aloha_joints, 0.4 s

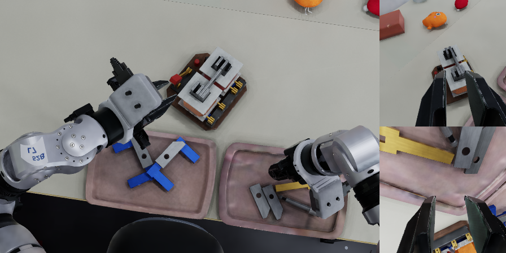R joints -85 -72 70 2 -91 -74 -22, 251 -149 51, -3 34 -94, -60 75 29, 29. L joints -58 55 -9 -34 -87 70 21, 313 49 195, 67 -60 -44, -71 -69 -15, 19. Camera 84 -18 916, 24 3 -97, 14 -99 0
[-1.010, 0.956, -0.156, -0.594, -1.515, 1.222, 0.369, 0.23, -1.484, -1.264, 1.229, 0.028, -1.590, -1.287, -0.386, 0.35]

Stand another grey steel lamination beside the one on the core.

[-1.015, 0.956, -0.170, -0.597, -1.529, 1.215, 0.379, 0.24, -1.489, -1.359, 1.225, -0.070, -1.383, -1.407, -0.204, 0.34]
